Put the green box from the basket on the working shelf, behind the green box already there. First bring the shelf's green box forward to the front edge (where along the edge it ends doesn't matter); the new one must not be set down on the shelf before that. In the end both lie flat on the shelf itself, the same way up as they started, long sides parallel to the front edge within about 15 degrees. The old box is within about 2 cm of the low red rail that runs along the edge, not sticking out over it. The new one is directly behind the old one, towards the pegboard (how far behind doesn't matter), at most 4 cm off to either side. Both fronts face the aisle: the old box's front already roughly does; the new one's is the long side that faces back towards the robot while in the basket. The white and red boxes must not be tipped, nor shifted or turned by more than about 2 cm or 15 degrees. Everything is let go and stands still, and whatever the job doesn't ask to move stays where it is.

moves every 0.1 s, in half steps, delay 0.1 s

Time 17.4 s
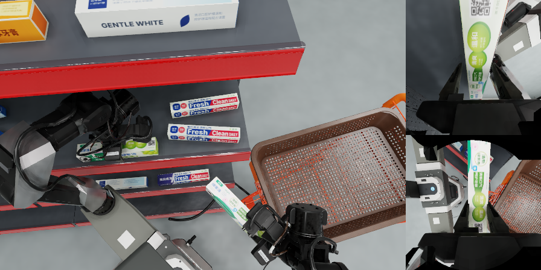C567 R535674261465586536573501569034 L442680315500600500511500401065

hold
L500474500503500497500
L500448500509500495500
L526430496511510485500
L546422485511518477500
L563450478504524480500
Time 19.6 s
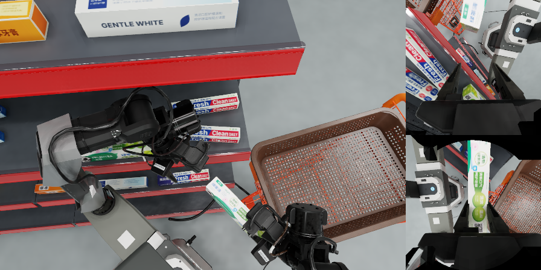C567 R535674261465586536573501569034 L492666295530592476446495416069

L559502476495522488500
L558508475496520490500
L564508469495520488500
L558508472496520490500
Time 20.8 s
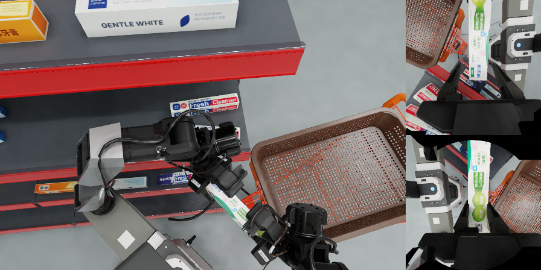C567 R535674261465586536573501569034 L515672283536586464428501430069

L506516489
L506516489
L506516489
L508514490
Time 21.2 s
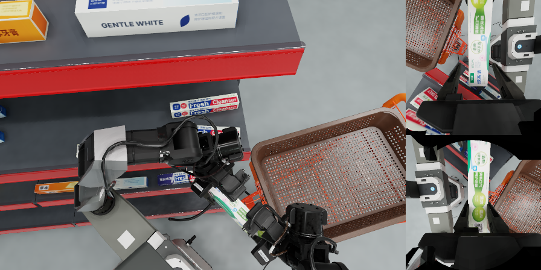C567 R535674261465586536573501569034 L516675281536586464428501430069

L505510493501502501460
L500506494501502501460
L500502497500500500468
L500502497500500500486
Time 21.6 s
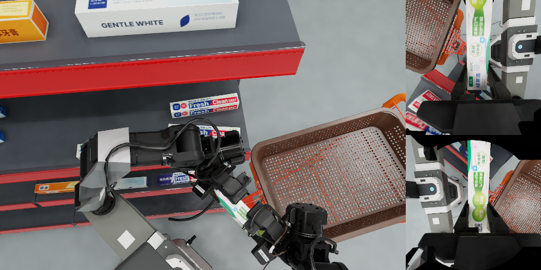C567 R536674261465586537573500568034 L517676281535587464428500430036

L500502497500500500490
L500500497500500500490
L500500500500500500490
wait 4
R499500499500498500535
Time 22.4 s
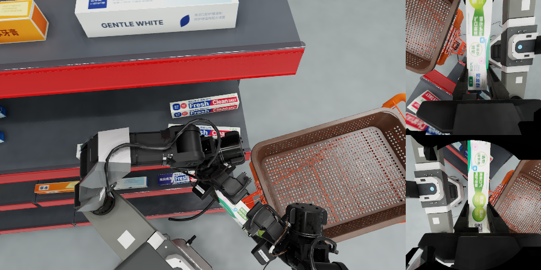C567 R536674261465587536573501568034 L517676281535587464428500431034

R499500499500498500535
R503500500501500499524
R503500500501500499506
hold
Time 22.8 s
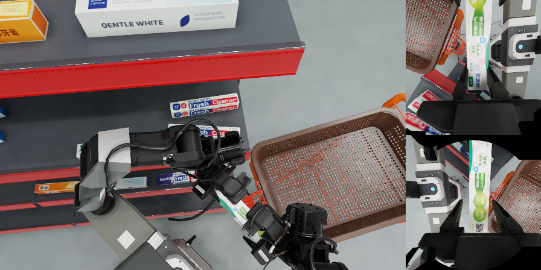C567 R535674261464586537572501569067 L517676281535587465428501430034

hold
hold
R509488492500502500507 L479490513
R516474485499500499507 L459478529
R522460480501500499515 L444468542
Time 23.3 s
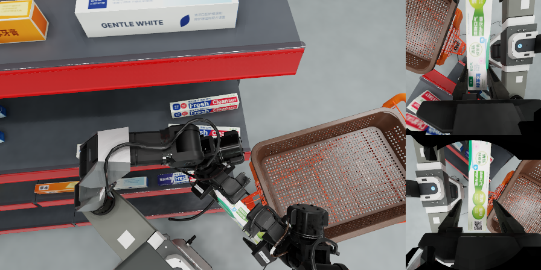C567 R536672259465587535572501569074 L514675283534587464427499431034

R522454483503502500512 L444462545
R522456480501502501506 L443466544
R515472489 L466480528
R515474489503502500511 L463482528
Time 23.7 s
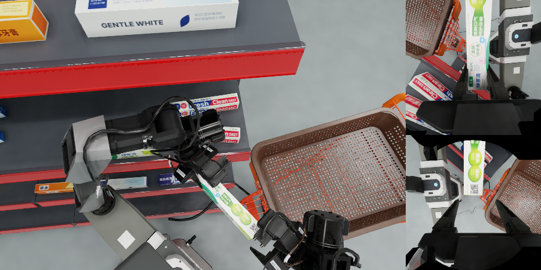C567 R540665256465586536572500569085 L505670290534587464428500431034

R516466482500500500511 L452478533501498499490
R522458480500500500506 L440472544503492500490
R516472491 L462478526501494499490
R515474489501502501511 L460484525501492499490
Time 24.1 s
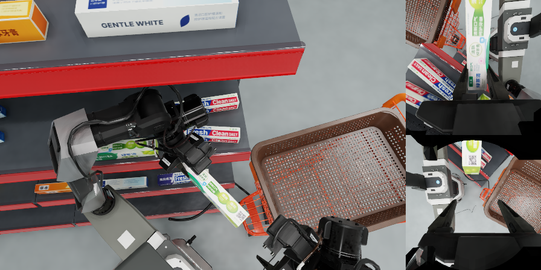C567 R543658252466586537572499569095 L495666297535587466430500429034

R518468484501502501511 L447486531504490499490
R522460483501502501506 L434482540504484499490
R515474489 L458486525503490497490
R506492500 L456492523504486499490
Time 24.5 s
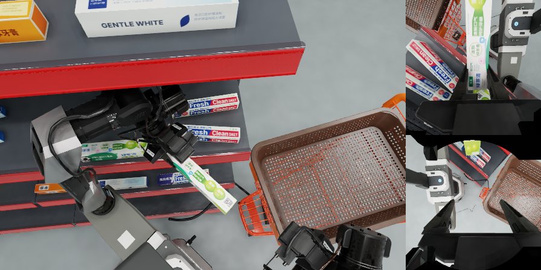C567 R546653249465586537572499569105 L487663302538587469434502425034

R503504503 L445494528506482500490
R501504501 L431492538507478499490
L455492522506486497490
L454498520504482499490
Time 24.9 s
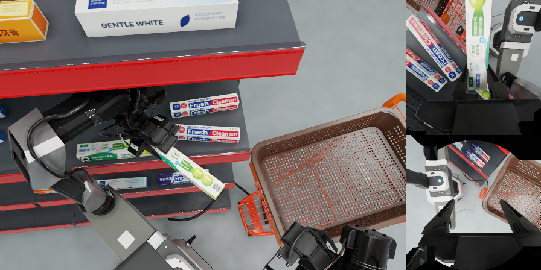C567 R547652249465586537573500569105 L477662307541588476442505419034

L443500527507478499490
L432498535507474499490
L430496533509474498490
L430498533507472499490
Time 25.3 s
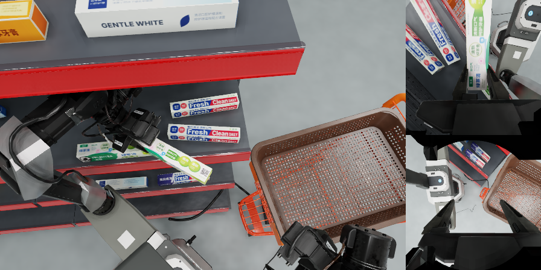C567 R547652249465586537573500569105 L466662313545588486454510412034

L432498532507472499490
L430498533507472499490
L429500535507472499490
L430500533507472499490
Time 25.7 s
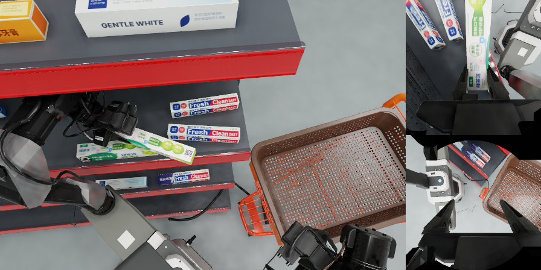C567 R547652249465586537573500569105 L451662321547588500471516405034

L432498532506470497490
L432498532506470497490
L432500532507472499490
L432502532504472499490
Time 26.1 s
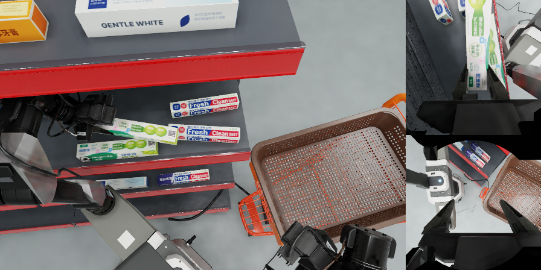C567 R547652249465586537573500569105 L439661326547587512487521403034

L430506533503472497490
L433506533503474497490
L445526528494478497490
L456544520486482496490
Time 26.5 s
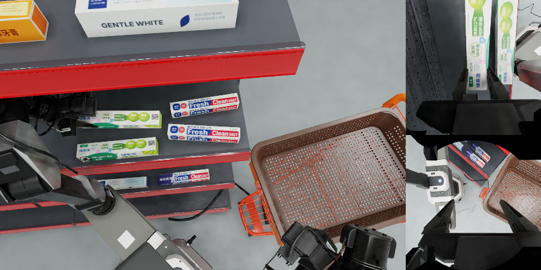C567 R547652249465586537573500569105 L426663333545586523505523403034

L474536510486490496490
L489536502485496495490
L497540500485498495490
L500542497483500496490
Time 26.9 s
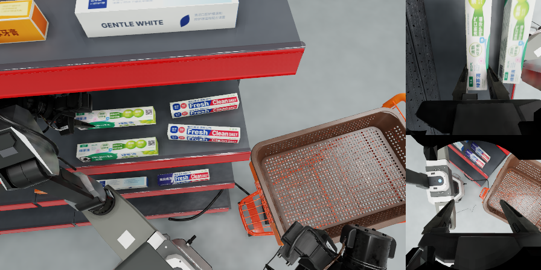C567 R547652249465586537573500569105 L422670334547587517510514402034

L500526497489500499490
L500520497492500500490
L501520499492500500490
L500522497490500498490
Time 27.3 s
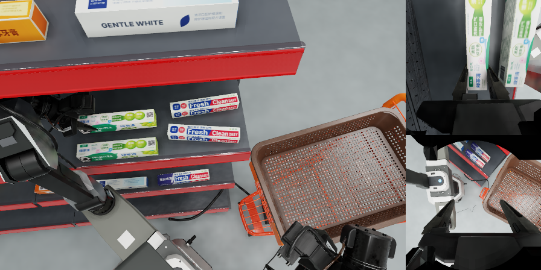C567 R547652249465586537573500569105 L422674334547587512511508401034

L500520500492502497490
L499518499493500498490
L499518499492500500490
L500518497492500500490
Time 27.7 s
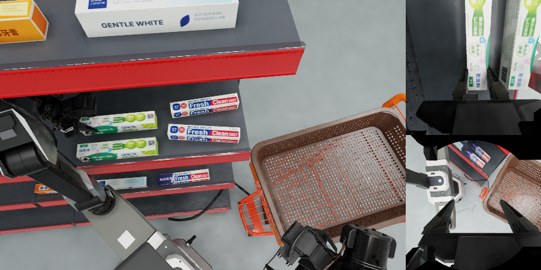C567 R547652249465586537573500569105 L422678334549587508511503401034

L501514499
L501508499
L500506497
L500506497
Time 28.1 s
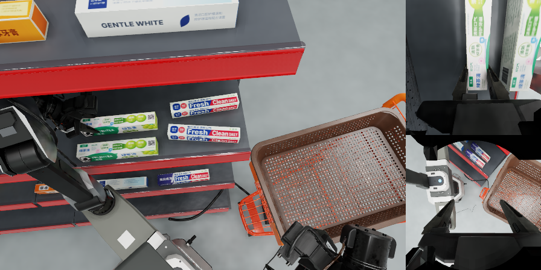C567 R547652249465586537573500569105 L422679334549587507511502401034

L500506497
L500506497
L500504497
L500504497
L500506497
L499506499497502500530
L500504497497502500530
L500504497497500500520
L500500500500500500505
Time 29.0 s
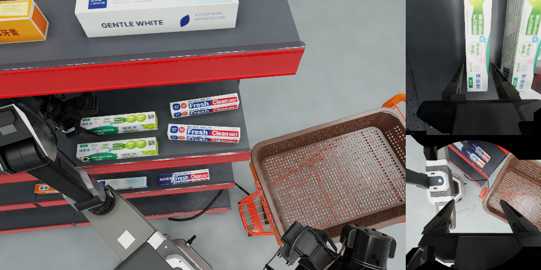C567 R547652249465586537573500569105 L422680334549587505511500401061

hold
hold
hold
L499478501
L500458503504500502500
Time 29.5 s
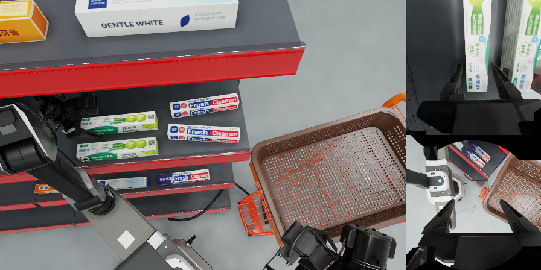C567 R547652249465586537573500569105 L422680334549587505511499401063

L500440503521500505512
L499432499534500507512
L499436490535498509522
L501450489531498507517
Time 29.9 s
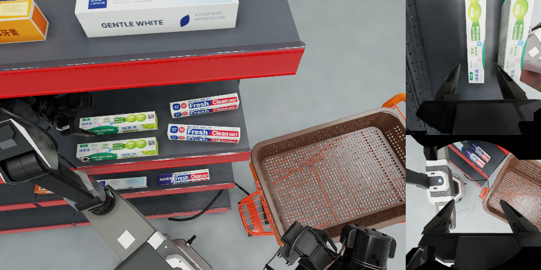C567 R547652249465586537573500569105 L423669334547587516510512401078

L501458489532500506525
L501458489535498509518
L500474492522496507509
L500490494510500502500
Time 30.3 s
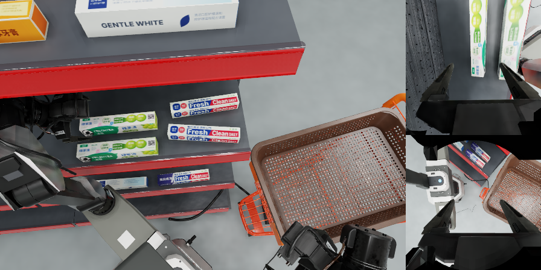C567 R547652249465586537573500569105 L423661331541584535509535407105

hold
hold
hold
hold
